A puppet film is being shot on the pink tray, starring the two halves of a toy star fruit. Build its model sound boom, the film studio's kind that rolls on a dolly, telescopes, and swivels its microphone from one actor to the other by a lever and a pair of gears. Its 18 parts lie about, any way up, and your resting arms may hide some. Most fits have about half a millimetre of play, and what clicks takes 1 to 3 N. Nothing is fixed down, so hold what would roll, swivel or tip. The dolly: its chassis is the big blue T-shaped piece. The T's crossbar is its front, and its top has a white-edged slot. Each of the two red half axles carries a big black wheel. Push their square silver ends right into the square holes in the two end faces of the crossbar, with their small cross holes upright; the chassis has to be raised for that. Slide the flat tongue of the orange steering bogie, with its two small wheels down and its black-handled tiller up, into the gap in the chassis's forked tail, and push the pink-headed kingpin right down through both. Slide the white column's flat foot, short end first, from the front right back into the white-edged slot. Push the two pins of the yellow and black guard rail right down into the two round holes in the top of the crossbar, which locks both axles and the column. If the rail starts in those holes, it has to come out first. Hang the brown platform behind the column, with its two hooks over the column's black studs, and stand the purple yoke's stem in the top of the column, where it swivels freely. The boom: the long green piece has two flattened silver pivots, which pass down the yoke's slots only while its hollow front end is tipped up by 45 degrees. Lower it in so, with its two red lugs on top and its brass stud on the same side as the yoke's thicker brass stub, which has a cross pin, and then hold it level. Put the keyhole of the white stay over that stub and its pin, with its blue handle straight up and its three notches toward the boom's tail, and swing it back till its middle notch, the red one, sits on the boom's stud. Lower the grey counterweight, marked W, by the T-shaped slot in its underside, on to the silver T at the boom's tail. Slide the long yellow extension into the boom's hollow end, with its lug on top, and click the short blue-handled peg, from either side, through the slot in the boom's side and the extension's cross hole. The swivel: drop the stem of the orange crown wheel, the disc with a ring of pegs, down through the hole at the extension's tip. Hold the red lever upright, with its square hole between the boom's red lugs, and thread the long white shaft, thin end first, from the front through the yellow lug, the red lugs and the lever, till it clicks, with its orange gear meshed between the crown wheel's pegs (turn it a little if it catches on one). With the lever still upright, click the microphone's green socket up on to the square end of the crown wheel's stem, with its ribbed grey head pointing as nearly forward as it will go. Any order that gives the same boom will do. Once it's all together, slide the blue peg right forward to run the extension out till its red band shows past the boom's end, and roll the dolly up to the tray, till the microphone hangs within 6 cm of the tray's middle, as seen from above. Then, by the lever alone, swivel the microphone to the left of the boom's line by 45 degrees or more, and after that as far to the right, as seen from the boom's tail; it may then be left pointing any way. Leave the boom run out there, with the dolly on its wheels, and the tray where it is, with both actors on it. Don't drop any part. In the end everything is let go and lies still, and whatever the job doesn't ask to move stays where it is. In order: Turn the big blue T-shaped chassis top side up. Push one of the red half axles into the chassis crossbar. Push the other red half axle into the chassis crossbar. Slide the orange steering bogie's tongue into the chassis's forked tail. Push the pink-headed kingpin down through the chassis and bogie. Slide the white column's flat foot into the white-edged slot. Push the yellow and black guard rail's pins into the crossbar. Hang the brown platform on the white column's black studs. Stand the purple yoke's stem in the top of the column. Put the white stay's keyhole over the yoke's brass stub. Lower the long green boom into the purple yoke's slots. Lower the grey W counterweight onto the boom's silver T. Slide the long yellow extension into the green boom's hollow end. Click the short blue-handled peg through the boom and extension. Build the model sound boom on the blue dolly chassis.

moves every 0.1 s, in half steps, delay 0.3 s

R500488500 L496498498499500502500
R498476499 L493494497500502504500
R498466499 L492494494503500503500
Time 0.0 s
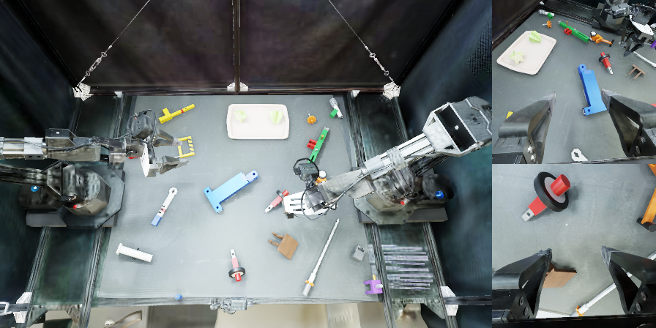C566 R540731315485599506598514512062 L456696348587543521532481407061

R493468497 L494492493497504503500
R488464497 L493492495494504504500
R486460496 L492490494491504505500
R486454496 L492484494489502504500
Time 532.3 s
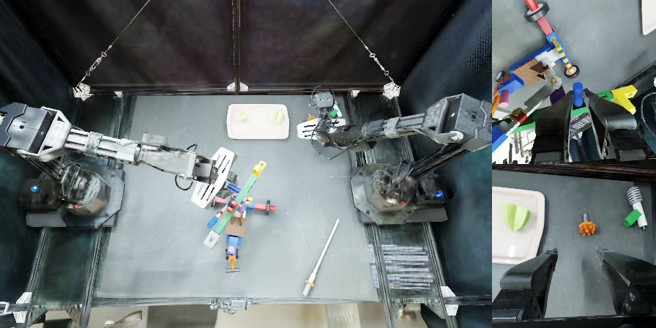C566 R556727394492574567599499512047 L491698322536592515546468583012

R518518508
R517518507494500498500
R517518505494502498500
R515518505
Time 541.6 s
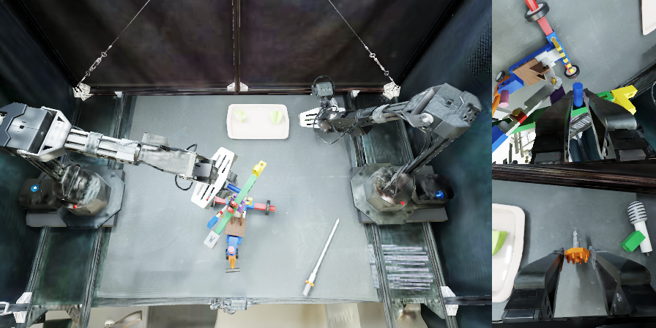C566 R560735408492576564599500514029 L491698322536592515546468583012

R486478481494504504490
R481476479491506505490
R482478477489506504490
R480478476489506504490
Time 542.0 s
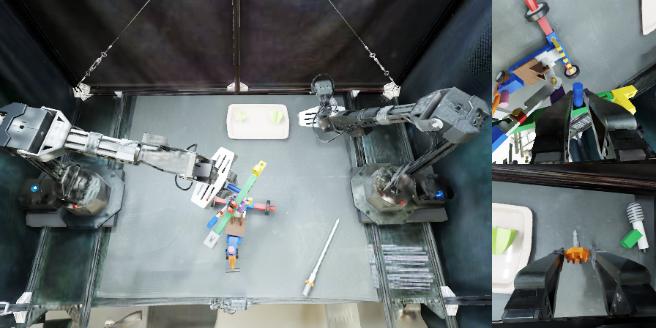C566 R558731406492577563599500513029 L491698322536592515546468583012

R482480477491506505490
R480478476491506505490
R482480481494504504490
R482482481492506503490
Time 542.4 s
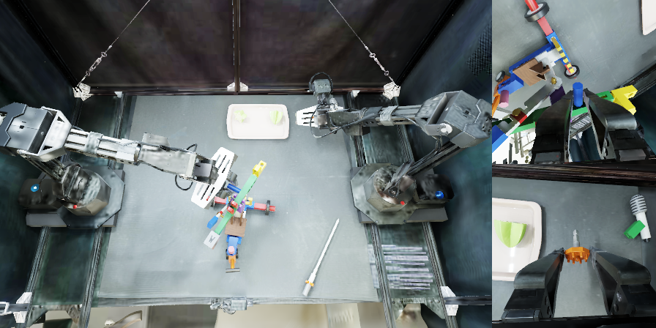C566 R556728402492580559599501511030 L491698322536592515546468583012

R481480479492506503490
R480478476490506502490
R478478475490504502490
R477478477491504505490
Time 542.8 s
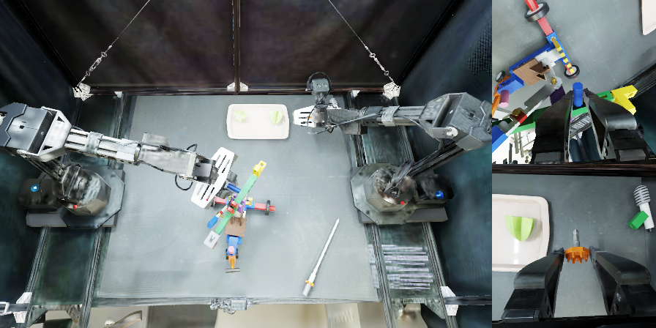C566 R553725398493583555600503507030 L491698322536592515546468583012

R479478478491504505490
R478478475491504505490
R479478478492504503490
R477478477492504503490
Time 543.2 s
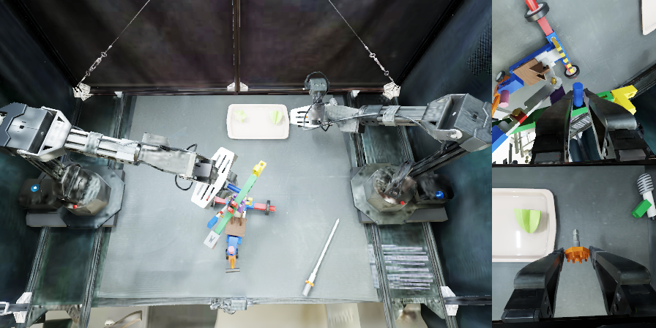C566 R550722394494586550600504504030 L491698322536592515546468583012

R477478477492504503490
R477478477491504505490
R477478477491504505490
R480478476490504502490
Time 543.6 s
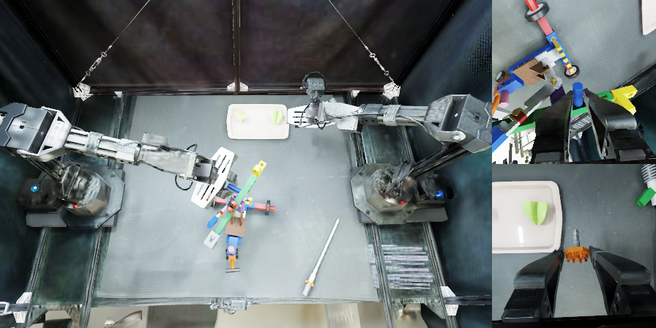C566 R547719390495589545600505501030 L491698322536592515546468583012

R478476475489504504490
R478476475492504503490
R477478477492504503490
R477478477491504505490
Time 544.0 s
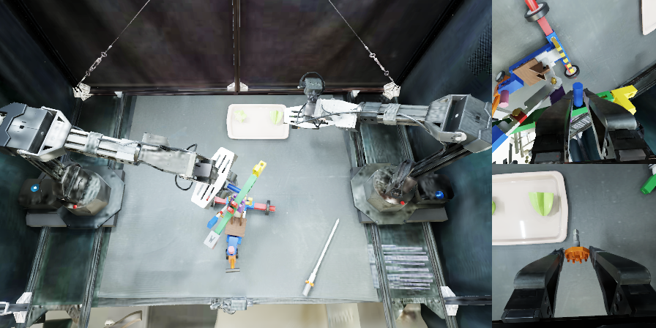C566 R544716386495591540600506498030 L491698322536592515546468583012

R479478478489506504490
R479478478489506504490
R477476477489504504490
R475480476488504503490
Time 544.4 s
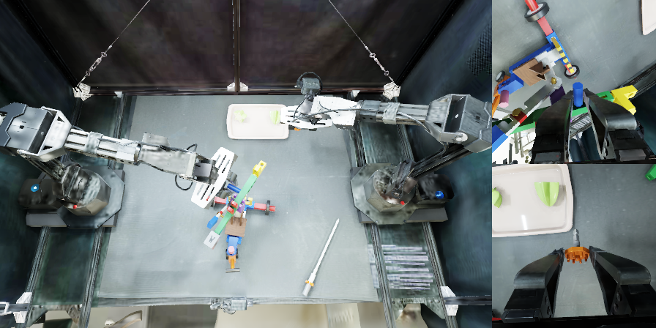C566 R541713382495594535600507495030 L491698322536592515546468583012

R478480475488504503490
R483488479491504501490
R484490482481510503490
R484490482469514506490
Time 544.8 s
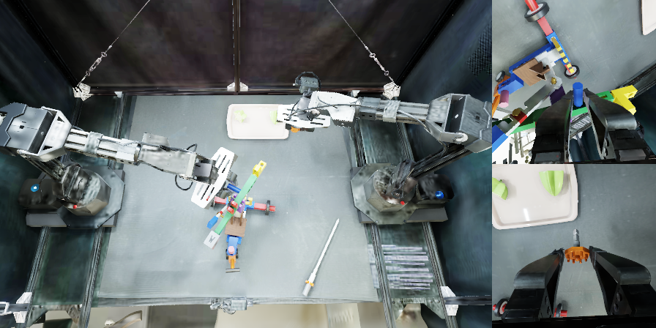C566 R537709378494596528599509490030 L491698322536592515546468583012

R484488487462518508490
R488490493460522507490
R486486487469518506490
R482484481479512504490
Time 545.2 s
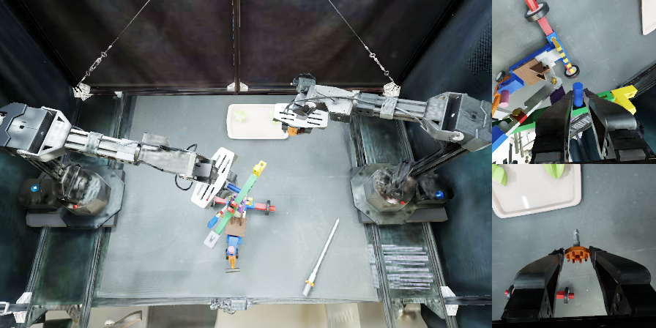C566 R535707373493599515598510484030 L491698322536592515546468583012

R479482478486506503490
R479482478488506502490
R477482477490506502490
R478482475490506502490
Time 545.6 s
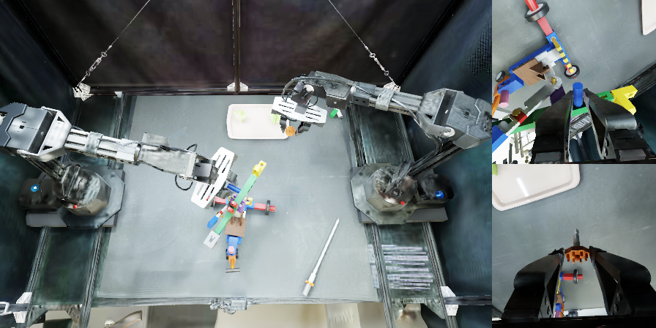C566 R533705371491600498596508473030 L491698322536592515546468583012

R478482475489506504490
R484486482492504503490
R484488482491504501490
R481486479491504501490
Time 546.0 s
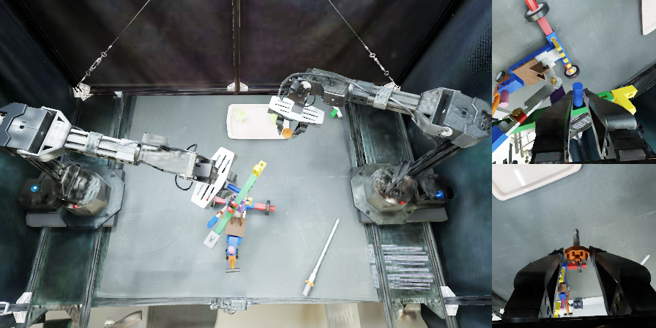C566 R529701367489599492595508470030 L491698322536592515546468583012

R478484475490504502490
R478484475490504502490
R478482475490506502490
R478482475488506502490
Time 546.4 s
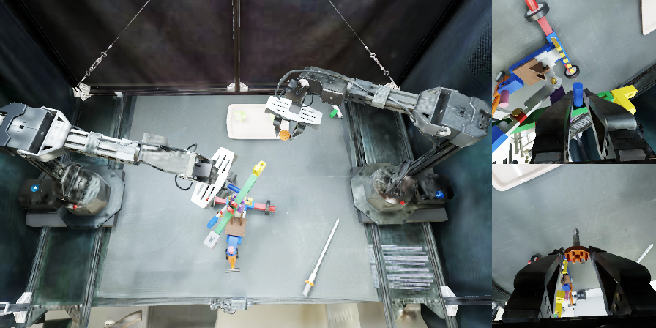C566 R527699364489599488594507468030 L491698322536592515546468583012

R478482475490506502490
R480482476490506502490
R478482475490506502490
R478482475490504502490
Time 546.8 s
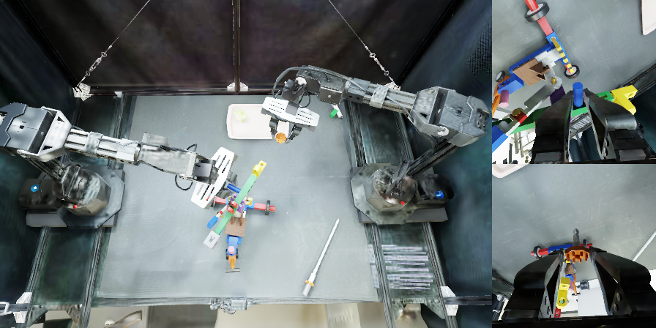C566 R524696359487597482593506464030 L491698322536592515546468583012

R479482473490504502490
R478482475490504502490
R479480473488506502490
R477480473488506502490
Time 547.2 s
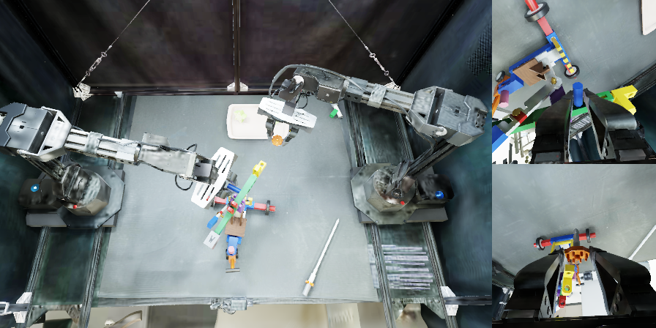C566 R521693355485596477592505461030 L491698322536592515546468583012

R476480474489506504490
R478482475490504502490
R480482476490504502490
R480484476490504502490
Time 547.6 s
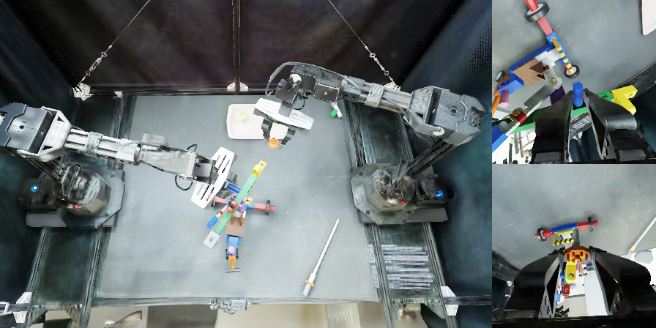C566 R517690351484594472591503458030 L491698322536592515546468583012

R482486477490504502490
R483488479493504501490
R484490482493504501490
R486490483495502502490
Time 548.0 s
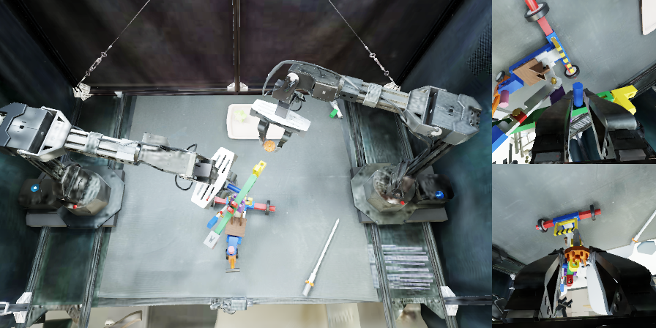C566 R514687347482593467590502456030 L491698322536592515546468583012

R487490484495502502490
R487490486495502502490
R488492486496504500490
R488492488496504500490
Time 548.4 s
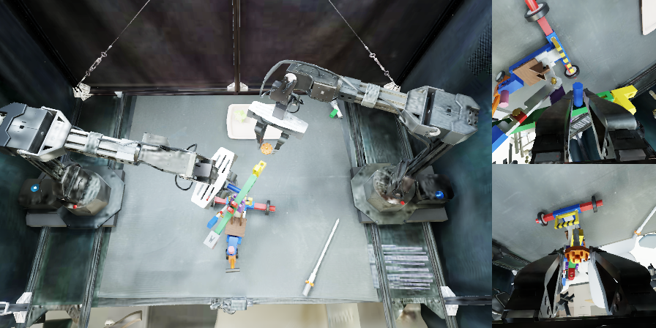C566 R512686345481591464589501454030 L491698322536592515546468583012

R490492489
R490490487495502502490
R490492487
R491494492
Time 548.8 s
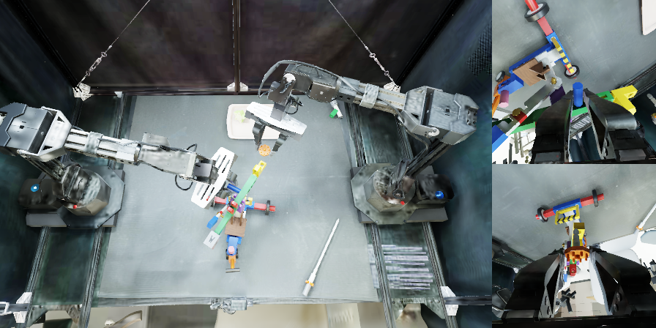C566 R511684343480591463588500453030 L491698322536592515546468583012

R492498492
R492502492
R492506492
R491508492
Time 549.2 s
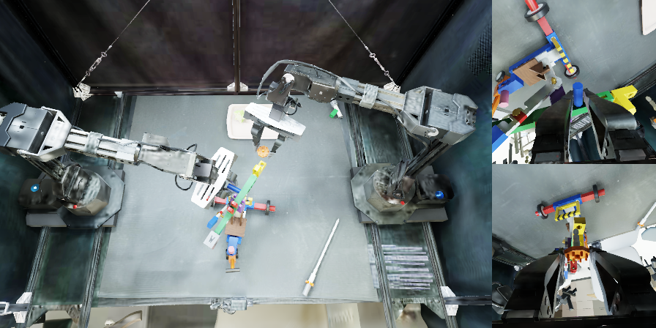C566 R510683341479590461588500453030 L491698322536592515546468583012

R492510492
R495512491
R497510492
R501512494
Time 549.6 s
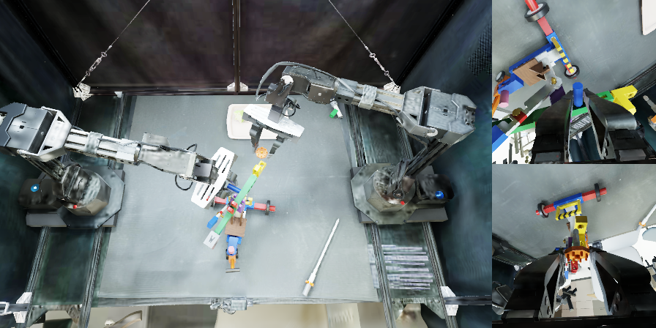C566 R509684341479590461588501453030 L491698322536592515546468583012

R502508496
R502506494
R502508496
R502508496
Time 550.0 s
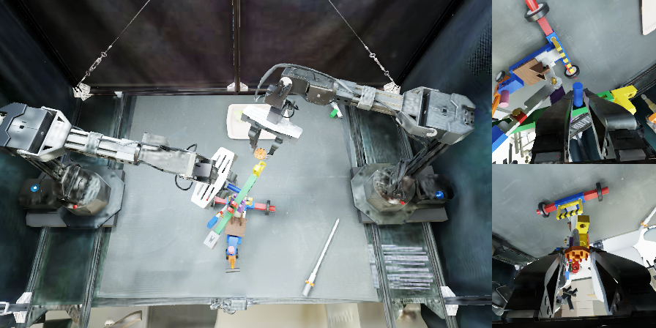C566 R508685340478590462588501453030 L491698322536592515546468583012

R502504496
hold
hold
hold
hold
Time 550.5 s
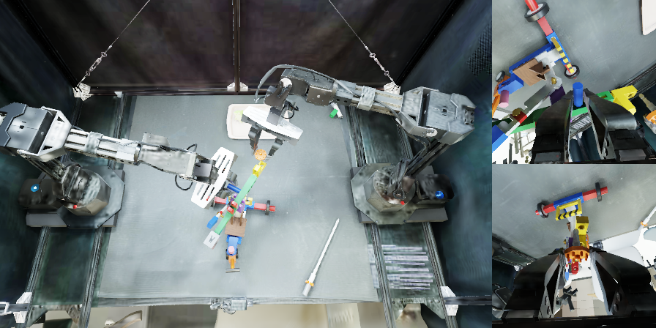C566 R508685340479590461588500452030 L491698322536592515546468583012

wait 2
R501500498496504500490
R502500494495506502490
R505500493494508504490
R506496492493508506490
R506490492492510508490
R505490498495508507490
R504490502498506504490
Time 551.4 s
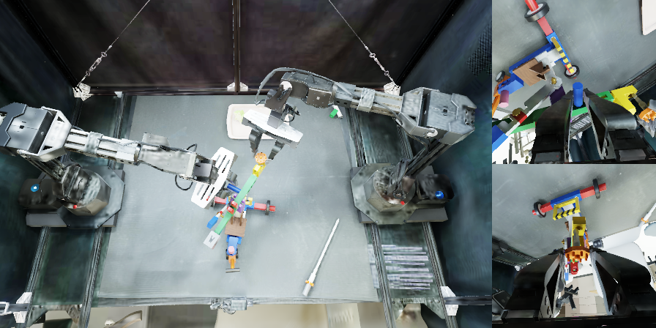C566 R509687338478588458587498450030 L491698322536592515546468583012

R503490508
R501490507
R502490505
R501490507
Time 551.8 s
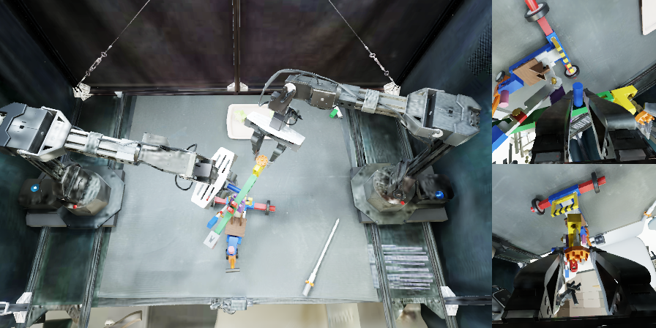C566 R509687336475586456585498447030 L491698322536592515546468583012

R501494507
R500494504
hold
hold
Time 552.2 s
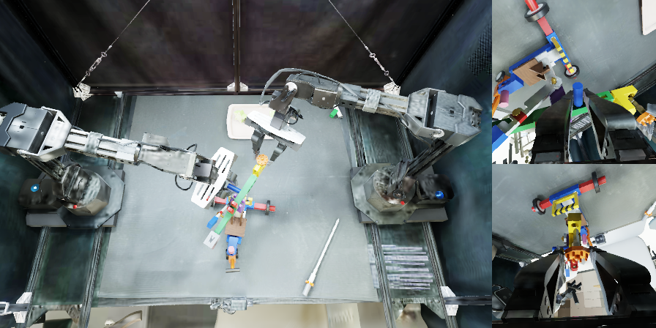C566 R509686337474586457584498447030 L491698322536592515546468583012

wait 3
R500500500501498503490
hold
R502504501
R502508501
R502508501
R501506498
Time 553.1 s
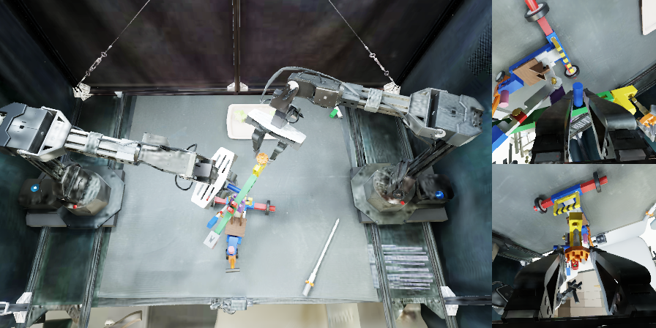C566 R509686337473586457584500446030 L491698322536592515546468583012

R500508500
R500506500
R500508500
R500508500
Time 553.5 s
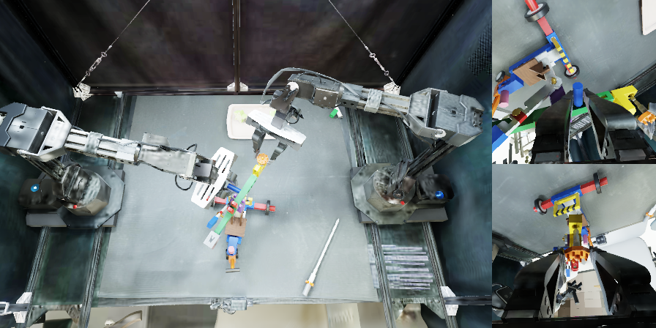C566 R509687337473586457584500447030 L491698322536592515546468583012

R500508500
R500508500
R500512500
R502516501
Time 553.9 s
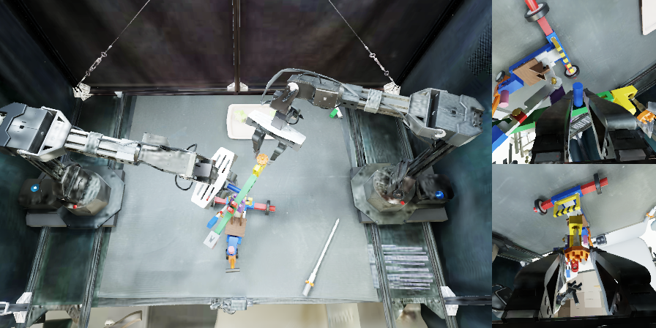C566 R509687337473586457584500447030 L491698322536592515546468583012

R500516500
R502512501
R500512500
R498508499
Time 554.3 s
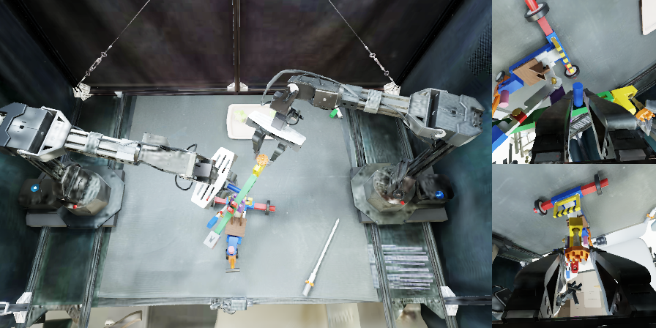C566 R509688338473586457585500447030 L491698322536592515546468583012

R498506499
R501508498
R501508498
R500506500
R500504500
R500504500
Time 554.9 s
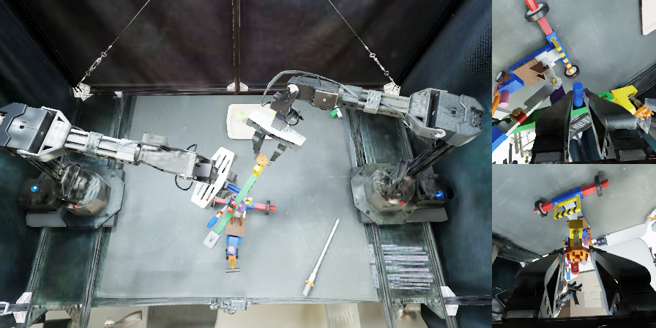C566 R510689338473586458584501446030 L491698322536592515546468583012

hold
R501504498
hold
hold
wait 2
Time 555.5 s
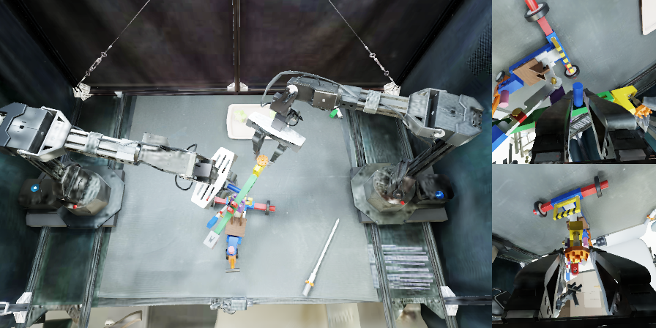C566 R510689338473586457585500447030 L491698322536592515546468583012

R500504500
R500510500
R499512502
R500512500
R500510500
R500510500
R500508500
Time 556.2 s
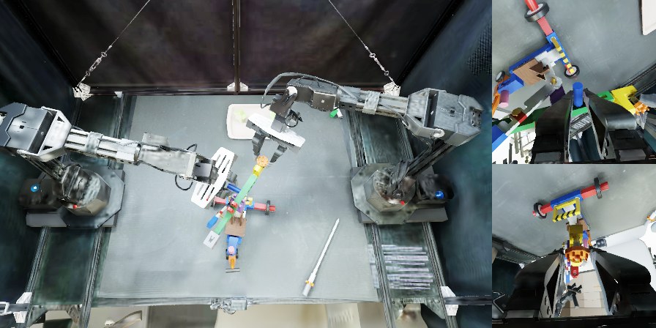C566 R510691338473586457585500447030 L491698322536592515546468583012

R500510500
R500510500
R500512500501500498490
R500510500
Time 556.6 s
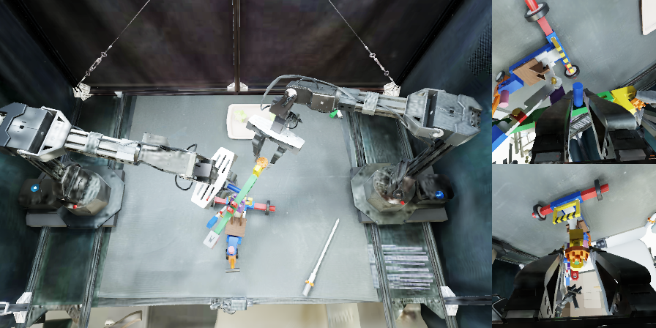C566 R510693338473586457585500447030 L491698322536592515546468583012

R500510500
R502512501
R500512500
R500510500
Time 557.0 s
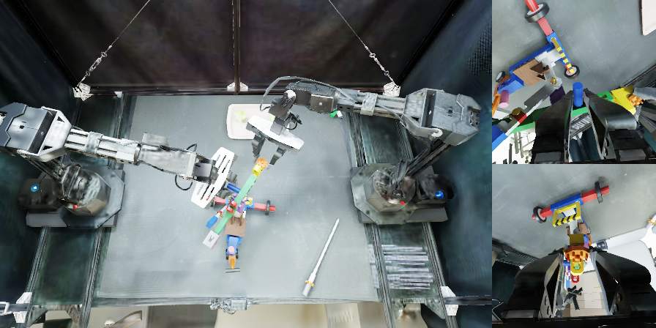C566 R510694338473586457584500446030 L491698322536592515546468583012

R500506500
hold
hold
hold
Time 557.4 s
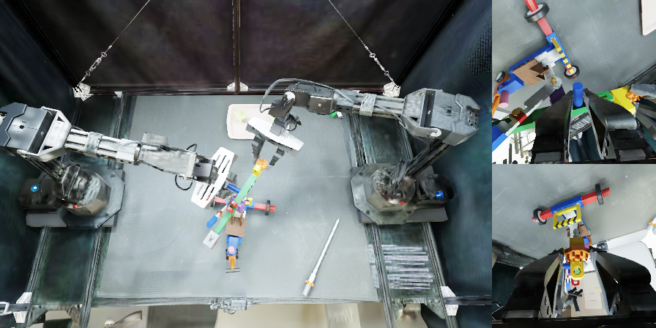C566 R510696338473587458584500446030 L491698322536592515546468583012

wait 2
R500502500501500498514
R503502499501498498510
R501500498501498498508
hold
R498496499
R498496499
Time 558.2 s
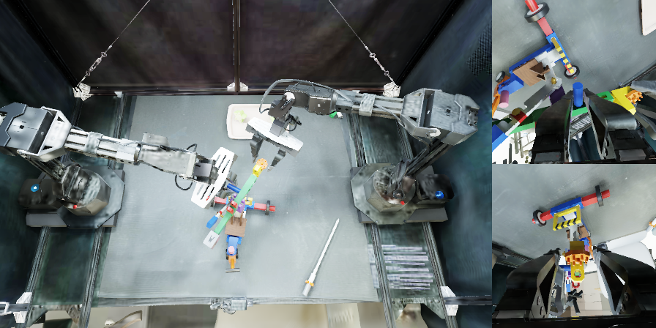C566 R510697338474587458584499446039 L491698322536592515546468583012

R498496504
R499496506
R503498508
R504498511
R502496510
R503498508
R501496507
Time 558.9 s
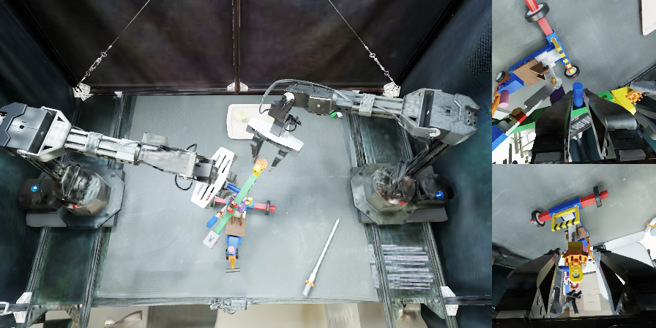C566 R510697338475587458585499447039 L491698322536592515546468583012

R499496506
R500496504
R502498505
R500496504
R500496504
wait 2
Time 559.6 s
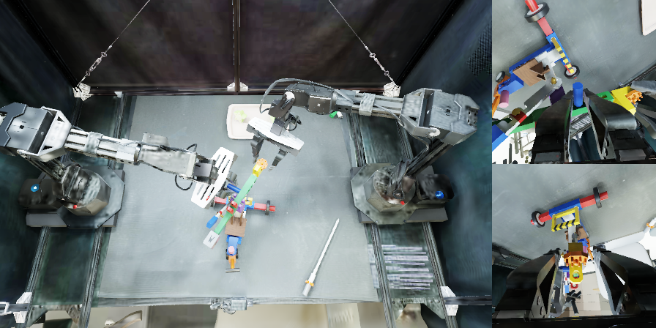C566 R511697339475587458585499447039 L491698322536592515546468583012

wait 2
R501494498
R501490498
R498490499499500502461
R497492501499502502461
R497496501500502500471
